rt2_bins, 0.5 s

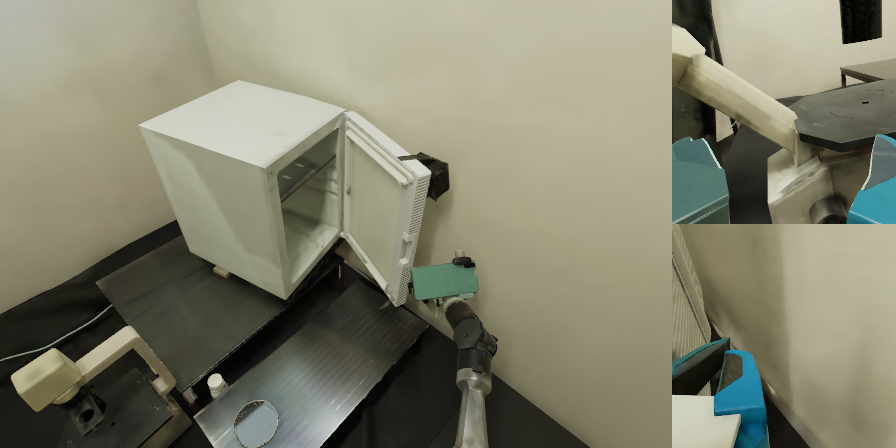R 263 -617 304, 64 -67 -38, -73 -69 -3, 0. L 509 233 210, 100 -9 3, -8 -98 -15, 143. Camera 34 5 1041, 50 -56 -66, -76 -65 -1

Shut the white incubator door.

0 164 151 129 126 127 171 255 128 128 128 128 128 128 0
